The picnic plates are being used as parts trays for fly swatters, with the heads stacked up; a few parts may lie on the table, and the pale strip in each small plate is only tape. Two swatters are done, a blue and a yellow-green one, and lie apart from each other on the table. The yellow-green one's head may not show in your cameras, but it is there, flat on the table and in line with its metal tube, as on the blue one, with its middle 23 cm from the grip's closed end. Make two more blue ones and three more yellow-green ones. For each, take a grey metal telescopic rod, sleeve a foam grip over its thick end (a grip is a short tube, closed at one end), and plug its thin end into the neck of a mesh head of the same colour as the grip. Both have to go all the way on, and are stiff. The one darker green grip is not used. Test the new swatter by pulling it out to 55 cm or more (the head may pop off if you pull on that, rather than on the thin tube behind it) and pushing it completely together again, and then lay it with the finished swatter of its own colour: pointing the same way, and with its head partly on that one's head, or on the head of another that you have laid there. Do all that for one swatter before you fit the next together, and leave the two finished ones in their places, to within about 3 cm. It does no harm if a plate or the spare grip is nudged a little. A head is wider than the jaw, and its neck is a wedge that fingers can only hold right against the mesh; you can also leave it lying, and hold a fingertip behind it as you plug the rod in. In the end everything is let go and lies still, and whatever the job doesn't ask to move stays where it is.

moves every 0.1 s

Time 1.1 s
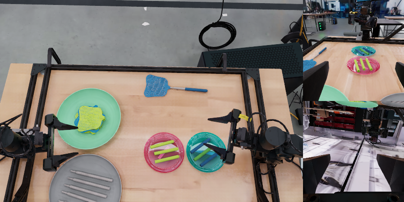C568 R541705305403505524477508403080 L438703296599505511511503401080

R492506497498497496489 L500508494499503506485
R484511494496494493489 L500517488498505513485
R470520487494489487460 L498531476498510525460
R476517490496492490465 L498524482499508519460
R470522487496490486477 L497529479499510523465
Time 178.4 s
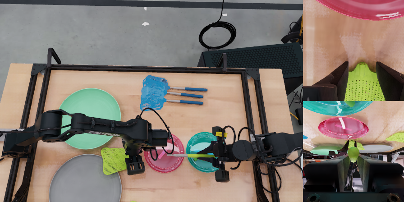C568 R537724288417556502496498400012 L476750291483597482520485403033

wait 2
L500501500
L499501500
L498501499
L498501499
L497501499
L497501499
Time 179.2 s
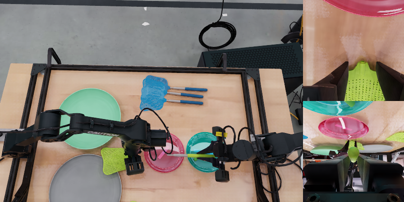C568 R537724288417556502496499400012 L475750291483597482520485403033

L497501499
L498501500
L498501500
hold
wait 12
L499500500
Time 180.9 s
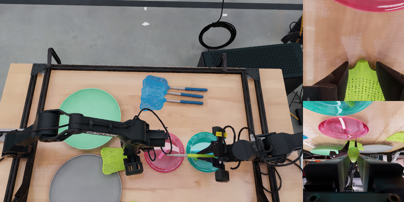C568 R537724288417556502496498400012 L475750290483597482520485403033

hold
L499500500500500500493
L498501499500500500493
L499500500500500500493
L499500500500500500494
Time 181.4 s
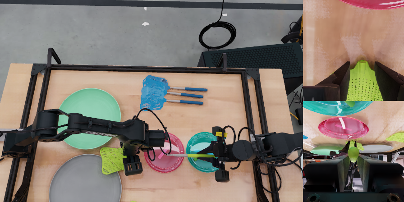C568 R537724288417556502496498400012 L474750290484597482520485403029

L500500500500500500495
L499500500500500500495
L500500500500500500505
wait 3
L500497499
L500496499
L500489499501500499500
L502482499
R498500500 L502475498503501496500
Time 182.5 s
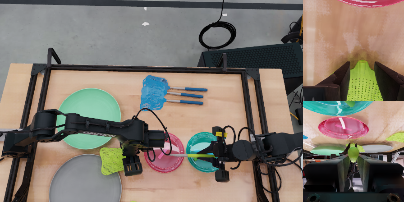C568 R537724288417556502496498400012 L474746290485597483519486403029

R497500501 L502471498505501495500
R484499500 L499469498507504494500
R471498499 L496468500507507493500
R459497499500500502490 L492469501507510492500
R454498500 L491469501507511492500
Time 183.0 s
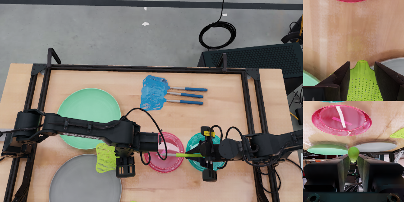C568 R524724288417556503495498400012 L472731289494600494507495400029

R451497499 L492473501506510493500
R451496499 L493477501505509494500
R457497499 L496485501503506496500
R463498500 L499492501501502498500
R477499500 L500498500
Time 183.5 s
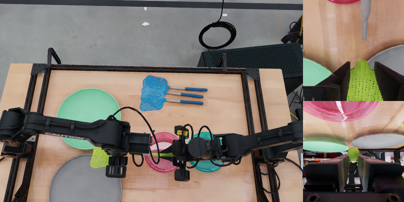C568 R503723289417556503495498400012 L470723289501600500496500400029

R487499500
R495500500
R498499500
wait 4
R499500500
R498500500
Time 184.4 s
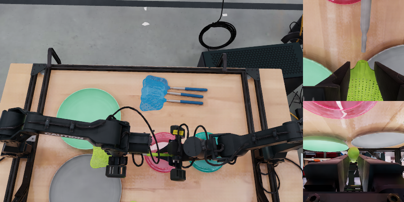C568 R501723289417556503496498400012 L470723289501600500496500400029

R497500500500500499490
R496499500
R495499499500500499490
R494500500
R494501501
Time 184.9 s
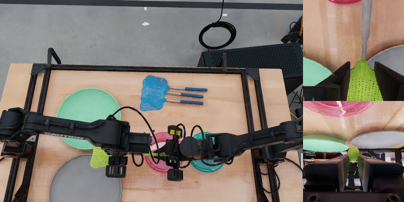C568 R499723289418557503495498400012 L470723289501600500496500400029

R494501500
R496500500
R496499500
R498500501
hold
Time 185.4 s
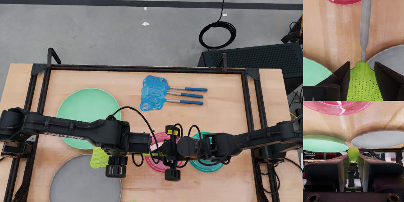C568 R497723289418557503496498400012 L470723289501600500496500400029

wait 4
R499501500
R498500500
R497499500 L501500501
R496498500
R496498500 L502499500
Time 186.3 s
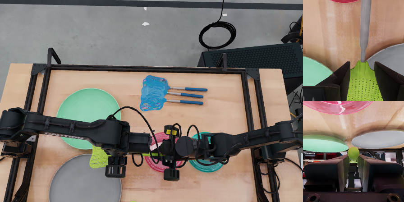C568 R496723289418557503496498400012 L470722289500600500496500400029

R497498500 L502499500
R498499499
R499499500
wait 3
R498499500 L501499500
R498499500 L501499501
R496497500 L502499501
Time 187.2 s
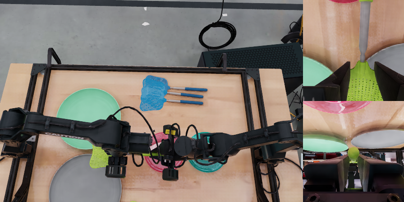C568 R495723289418557503496498400012 L470722289500600500496500400029

R496497501 L503499501
R496498500 L502499500
R496498501 L502499500
R497498500 L502499500
R499498500 L502499500
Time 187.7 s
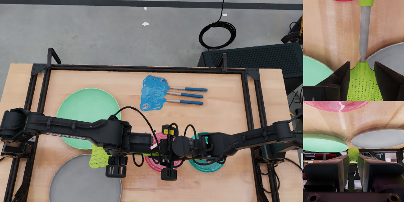C568 R494723289419558503496498400012 L470722289499600500496500400029

L502499500
R499498500 L503499500
R499498500 L502499500
R498498500 L502499500
L502499500
R499498500 L502499501
L503500500
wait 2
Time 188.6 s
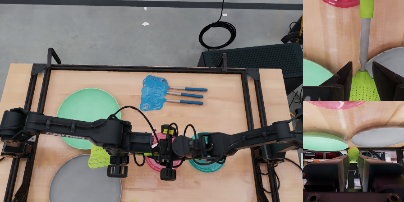C568 R494722289418557503496498400012 L472722289501600500496500400024

R500500500
R500500500
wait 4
L500499500500500500514
L500499499500500500508
hold
hold
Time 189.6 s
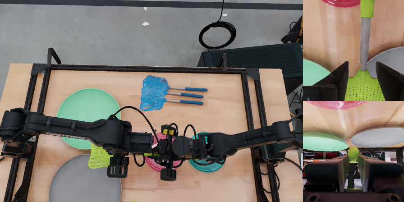C568 R494722289418557502496498400012 L472722289501600500496500400033

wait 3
L499500500
L497500500
L495500500
L493499499
L495499499500500500491
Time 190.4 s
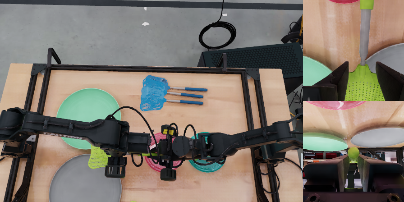C568 R494722289418557502496498400012 L470722289501600500496500400031

L497499500500500500491
L499499500500500499494
L500500500500500500495
L500500500500500500495
L500499500500500500505
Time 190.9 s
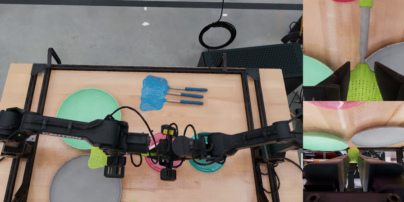C568 R494722289418557503496498400012 L469722289501600500496500400029

hold
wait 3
R503500500
R506500500
R511500499
R515501499
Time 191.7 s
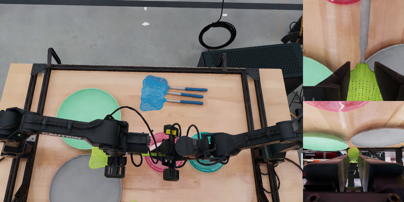C568 R497722289418557503496498400012 L470721289502600500496500400029

R517500500
R518500499
R513499499
R509501500
R504500500
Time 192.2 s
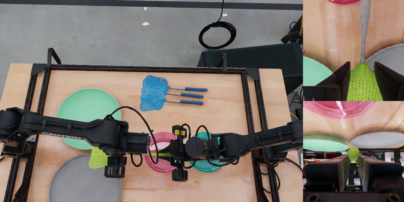C568 R503722288418557503495499400012 L470721289502600500496500400029

R502500500
hold
hold
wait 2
L501499500500500500514
L500499500500500500506
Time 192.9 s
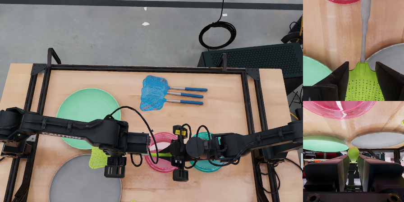C568 R503722288418557503496498400012 L470721289502600500496500400035

R500499500 L499489500
R501499499 L498481500500500499500
R507500500 L486481500500500493490
R513500499 L474486500500500489491
R519501500 L464495501500500485484
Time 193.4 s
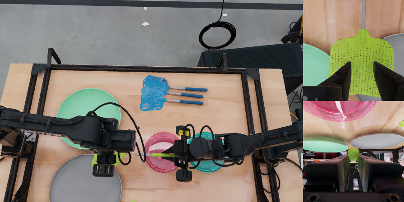C568 R507722288418557502496498400012 L461715289511599500496500400024

R522501500 L458500501500500483488
R517501500 L466513501500500486488
R512500500 L477523500500500491494
R503499500 L493527500500500496500
R497500500 L503527500
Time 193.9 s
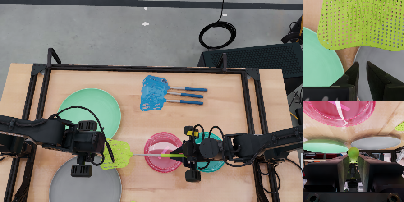C568 R513722288418557502496498400012 L449723290527596499496501400010

R489499501 L512515500
R485499500 L515505500
R486498499 L515498500
R488498500 L513498500
R489498500 L512498500
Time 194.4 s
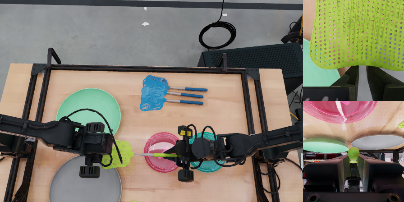C568 R507722288418557503495498400012 L455726290527596500496501400010

R491499501 L511498500
R493499500 L508499499
R495498500 L506498500
R496497500 L506497500
R497496500 L506496500
